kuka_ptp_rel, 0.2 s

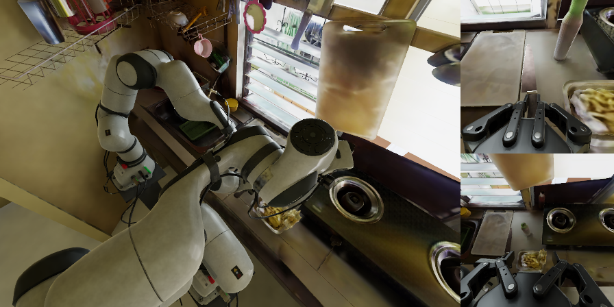R joints -6 -63 -6 -160 0 124 -10, 349 -384 543, 48 0 -88, 0 -100 0, 89. L joints -23 31 -43 -124 86 130 -126, 331 -178 216, 59 -3 -80, -6 -100 -1, 24. Camera -60 -446 1089, 42 43 -80, 72 -70 0

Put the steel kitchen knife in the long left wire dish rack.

L: PTP_REL {A1 4.46, A2 -2.54, A3 -0.68, A4 -1.19, A5 -5.21, A6 3.28, A7 6.24}
L: GRIP(0.0)
